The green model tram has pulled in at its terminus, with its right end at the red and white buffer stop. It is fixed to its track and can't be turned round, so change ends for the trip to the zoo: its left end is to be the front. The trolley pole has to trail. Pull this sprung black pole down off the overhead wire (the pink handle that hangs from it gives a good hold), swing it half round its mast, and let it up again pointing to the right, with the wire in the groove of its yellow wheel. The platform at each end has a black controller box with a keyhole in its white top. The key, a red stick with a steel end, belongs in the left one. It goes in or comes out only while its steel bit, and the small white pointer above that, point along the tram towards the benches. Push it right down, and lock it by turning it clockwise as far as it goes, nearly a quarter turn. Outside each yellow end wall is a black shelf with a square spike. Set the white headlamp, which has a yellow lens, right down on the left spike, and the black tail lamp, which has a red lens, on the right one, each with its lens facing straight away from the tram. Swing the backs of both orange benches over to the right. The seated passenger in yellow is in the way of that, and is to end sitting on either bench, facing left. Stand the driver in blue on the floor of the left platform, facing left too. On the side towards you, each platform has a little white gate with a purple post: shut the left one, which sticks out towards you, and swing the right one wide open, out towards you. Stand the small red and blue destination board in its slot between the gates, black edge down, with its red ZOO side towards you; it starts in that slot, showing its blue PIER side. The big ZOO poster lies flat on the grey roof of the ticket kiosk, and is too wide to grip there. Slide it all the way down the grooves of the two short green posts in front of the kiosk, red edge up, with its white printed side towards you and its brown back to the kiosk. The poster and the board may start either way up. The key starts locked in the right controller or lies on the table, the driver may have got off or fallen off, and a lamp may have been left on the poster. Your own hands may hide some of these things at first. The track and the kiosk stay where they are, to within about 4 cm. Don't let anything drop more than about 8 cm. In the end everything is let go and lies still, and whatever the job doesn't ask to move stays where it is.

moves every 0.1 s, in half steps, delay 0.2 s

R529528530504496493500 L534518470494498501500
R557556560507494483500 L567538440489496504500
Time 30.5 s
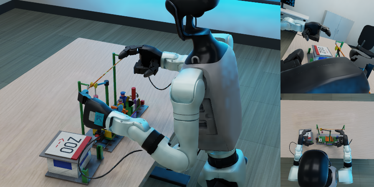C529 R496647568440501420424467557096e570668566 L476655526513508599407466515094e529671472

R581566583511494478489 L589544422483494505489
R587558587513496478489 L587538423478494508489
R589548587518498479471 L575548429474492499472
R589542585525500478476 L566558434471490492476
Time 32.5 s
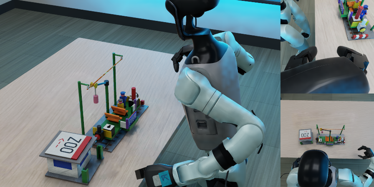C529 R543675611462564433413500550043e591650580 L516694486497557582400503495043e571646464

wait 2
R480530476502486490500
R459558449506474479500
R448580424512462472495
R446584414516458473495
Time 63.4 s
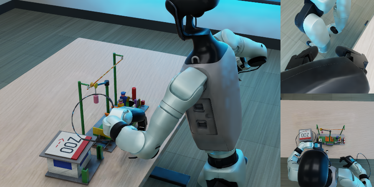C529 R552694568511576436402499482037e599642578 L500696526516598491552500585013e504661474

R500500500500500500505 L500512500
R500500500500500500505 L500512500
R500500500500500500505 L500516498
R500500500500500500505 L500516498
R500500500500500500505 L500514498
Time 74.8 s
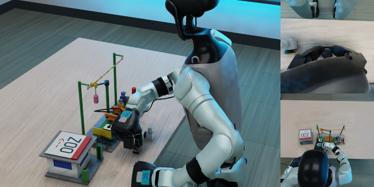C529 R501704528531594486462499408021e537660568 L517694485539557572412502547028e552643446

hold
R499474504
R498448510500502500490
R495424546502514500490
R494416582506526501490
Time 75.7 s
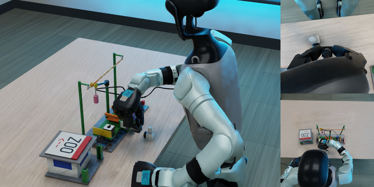C529 R502690543532594488448507415021e545659578 L517694485539557572412502547028e552643446

R513448629508570491490
R514448633510574492490
R511452631509580498490
R509456628508584502490
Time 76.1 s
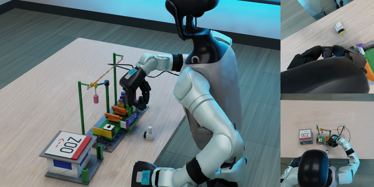C529 R505683565535592482422517440021e555655587 L517694485539557572412502547028e552643446

R497474616504586509490
R486488609504586513490
R468518589502584521490
R458542577501586525490
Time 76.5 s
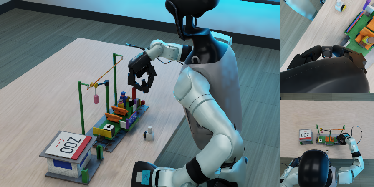C529 R506678582527592471405520477021e562652590 L517694485539557572412502547028e552643446

R455562552503576525490
R461576541508570520490
R486566532509548506477
R500500500500500500474
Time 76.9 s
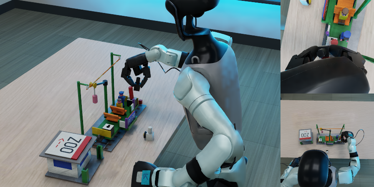C529 R495681592490593464403499525026e561658585 L517694485539557572412502547028e552643446

R500500500500500500476
R502468511508492502476
R501492504502500500476
R500494508
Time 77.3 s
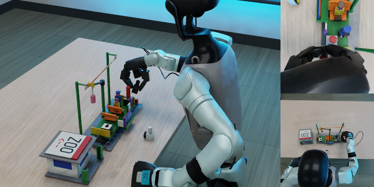C529 R495684593487593465405499532027e560660583 L517694485539557572412502547028e552643446

R500496510
R500496510
R500496510
R500496508
R501498506
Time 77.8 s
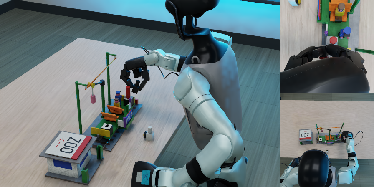C529 R495683593488592464405499531027e560660583 L517694485539557572412502547028e552643446

R499498504
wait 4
R509498508
R517498516
R530498512
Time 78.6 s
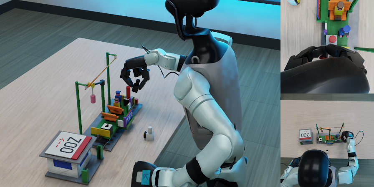C529 R495683594487593465405499532027e561659583 L517694485539557572412502547028e552643446

R539500500
R547498487
R551498480
R551498471498494502490
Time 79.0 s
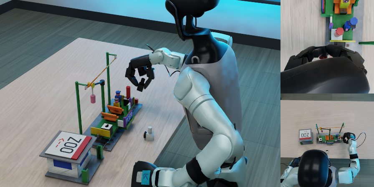C529 R501684596488593466405500532027e565659583 L517694485539557572412502547028e552643446

R549498469496492499490
R542504462493482495490
R538508453487472491490
R534516443484462487490
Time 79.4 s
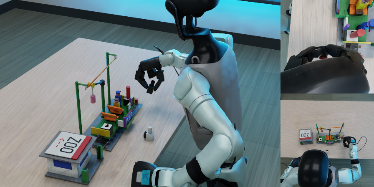C529 R510684592490593465404501529027e574659581 L517694485539557572412502547028e552643446

R535520438483456484490
R529526434481454484490
R528532432479456482490
R521538435479458482490
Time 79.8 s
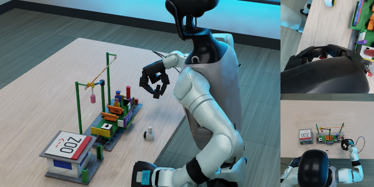C529 R515686584504591459401508508027e577657582 L517694485539557572412502547028e552643446

R513540435481460482490
R511544437483462482490
R509544436483462482490
R509546436482462480490
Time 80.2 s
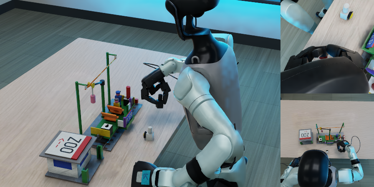C529 R517690575521587455402516485027e575657583 L517694485539557572412502547028e552643446

R509546436482462480490
R511532453487474485490
R514518472489488492490
R511506488495496495490
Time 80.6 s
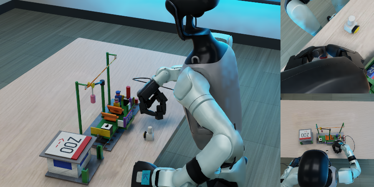C529 R517697566538581455410522463027e568659583 L517694485539557572412502547028e552643446

R506502491495500497490
R504502491495500497490
R504500491
R504500493
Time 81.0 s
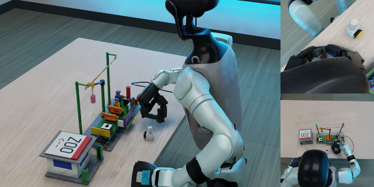C529 R518699564543579456413524457027e567660582 L517694485539557572412502547028e552643446

R503500495
hold
hold
hold
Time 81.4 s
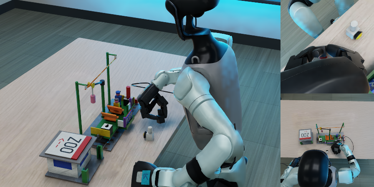C529 R518699563544578455413524457027e567660582 L517694485539557572412502547028e552643446

hold
R498504500509500504490
R496510499521500508490
R494516501530500512490
R493516503532500513490
R493516505532500513490
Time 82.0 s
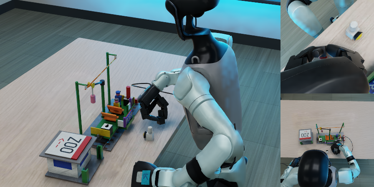C529 R518700562543579457413524458027e567660582 L517694485539557572412502547028e552643446

R493516505532500513490
R495510505523500509490
R497504504513498505490
R497502504506498501490
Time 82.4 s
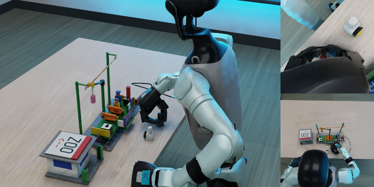C529 R517703562537589473411525463027e569661580 L517694485539557572412502547028e552643446

hold
R499502504
R499500504
R497500504
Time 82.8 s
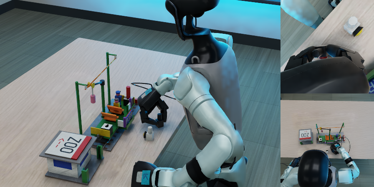C529 R517703562536590475411525463027e569661579 L517694485539557572412502547028e552643446

hold
hold
R500508500
R500512500
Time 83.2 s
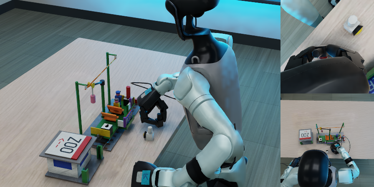C529 R517703562536590476411526463027e569661580 L517694485539557572412502547028e552643446

R500510500
R500510500
R498514500
R500512498
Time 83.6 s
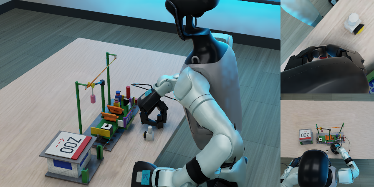C529 R517705563536590477411526463027e569662579 L517694485539557572412502547028e552643446

R500500500
R500500500500500500490
R500498500
hold
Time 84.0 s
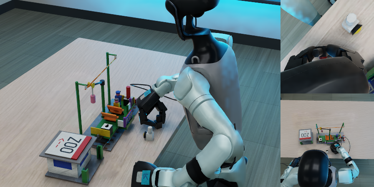C529 R516705562535591477411524462027e568662579 L517694485539557572412502547028e552643446

hold
R500500500500500500521
R500500500500500500521
R500500500500500500518
R500500500500500500511
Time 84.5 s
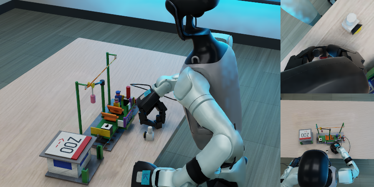C529 R516705562535591477411524462030e568662579 L517694485539557572412502547028e552643446

R500500500500500500508
R500500500500500500506
hold
hold
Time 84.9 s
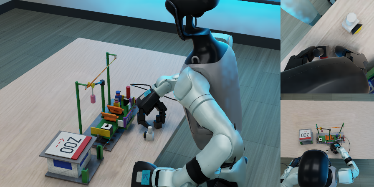C529 R516705562535591477411525462040e568662579 L517694485539557572412502547028e552643446

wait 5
R506496501493500513500
R510494502486498528500
R514492501480496537500
R511488498480494541500
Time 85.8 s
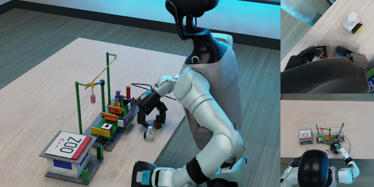C529 R517705563531592476410521462041e570661580 L517694485539557572412502547028e552643446

R506492499485496526500
R502494498491498513500
hold
hold
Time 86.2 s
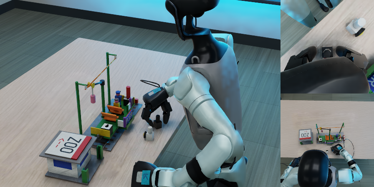C529 R519704563514594469409500459041e576659581 L517694485539557572412502547028e552643446

hold
R502500500498502500460
R504500501498502500460
R502500500500502498468
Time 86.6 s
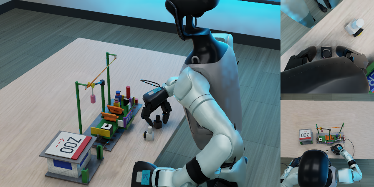C529 R518704563513594468409499459041e576659581 L517694485539557572412502547028e552643446

R502500500500500498481
R502500500500500498481
R500500500500500500481
hold
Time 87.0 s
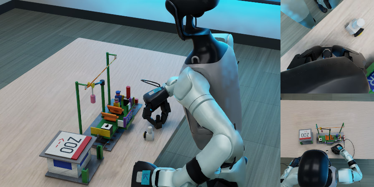C529 R519704563513594467409499459021e576659581 L517694485539557572412502547028e552643446

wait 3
R500488500
R500474500
R493464507500504500490
R485462513498506498490
R469464533497516493490
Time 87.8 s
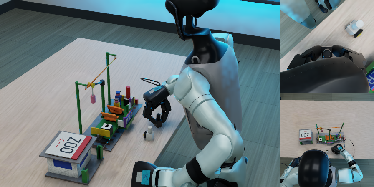C529 R519701563514594468409499459021e576658581 L517694485539557572412502547028e552643446

R455464550498522491490
R458470549498522491490
R456460557496524487490
R449446563493526484490
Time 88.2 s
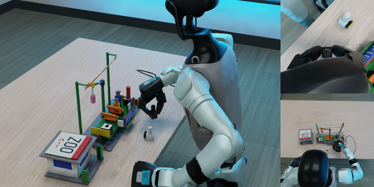C529 R514695568515593466406502467021e573658583 L517694485539557572412502547028e552643446

R453434560494520487490
R470436549496514487490
R486442548500512488490
R491446553504516489490
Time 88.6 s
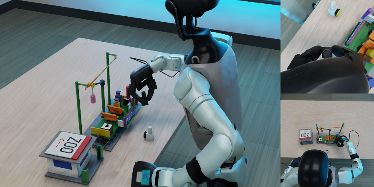C529 R506686577518591462403510477021e565655587 L517694485539557572412502547028e552643446

R493460558506522491490
R491472555505526495490
R488486551504526499490
R487492546506526501490
